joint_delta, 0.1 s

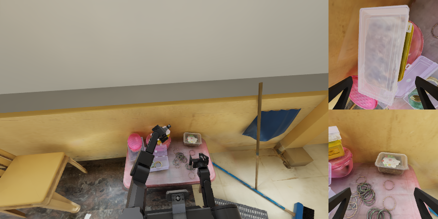R joints 1 5 -1 -114 -6 -1 42, 448 -218 233, 94 2 -34, 1 -100 -2, 99. L joints 59 0 -31 51 7 -31 -80, 651 64 260, 45 7 -89, -72 -56 -41, 99. Camera -49 53 1280, 70 -4 -71, -7 -100 -2

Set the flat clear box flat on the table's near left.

R502502498500497501499500 L536517481424495480520500
